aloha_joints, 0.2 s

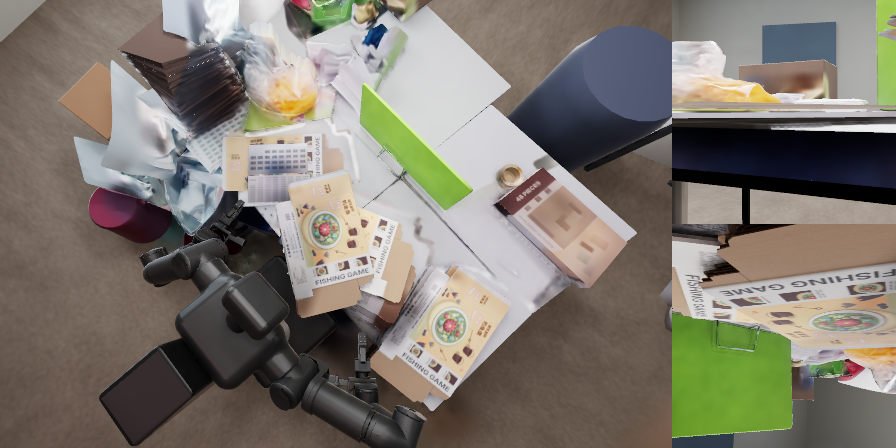R joints 46 -124 44 -132 25 21 -79, 208 -303 215, 66 72 -20, 14 15 98, 26. L joints 46 26 5 -79 -52 1 56, 171 473 9, 96 29 -1, -1 0 -100, 7. Camera 253 -105 1484, 13 14 -98, 75 -66 0
[0.796, 0.445, 0.080, -1.386, -0.915, 0.022, 0.984, 0.07, 0.795, -2.164, 0.776, -2.299, 0.438, 0.374, -1.370, 0.24]

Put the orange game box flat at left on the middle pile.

[0.824, 0.406, 0.094, -1.442, -0.910, 0.068, 0.979, 0.01, 0.795, -2.164, 0.776, -2.299, 0.438, 0.374, -1.370, 0.24]
